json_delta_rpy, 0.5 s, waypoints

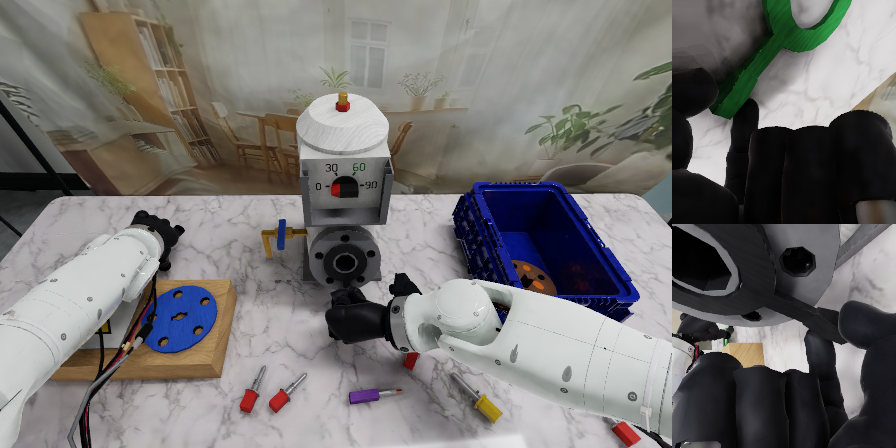R 488 -32 54, 71 2 -70, 7 -100 4, 13, tips -9 -147 193, 0 -158 184, -30 -138 95, -13 -136 83, 2 -128 80. L 637 388 8, -3 18 -98, 95 30 3, 22, tips -31 152 184, -20 171 180, -29 139 86, -18 136 76, 1 130 70. Camera 166 -11 624, 68 0 -73, 0 -100 0

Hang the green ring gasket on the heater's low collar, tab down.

{"right": {"position": {"x": -5.3, "y": -0.1, "z": 1.7}, "grip": 0.00, "thumb": {"thumb_x": -0.1, "thumb_y": 0.0, "thumb_z": 0.0}, "index": {"index_x": 0.0, "index_y": -0.1, "index_z": 0.1}}, "left": {"position": {"x": -0.5, "y": -1.1, "z": -0.5}, "rotation": {"roll": 0.0, "pitch": 0.1, "yaw": 0.0}, "grip": 0.00, "thumb": {"thumb_x": 3.6, "thumb_y": 3.7, "thumb_z": -2.1}, "index": {"index_x": 2.7, "index_y": -4.9, "index_z": -3.0}}}
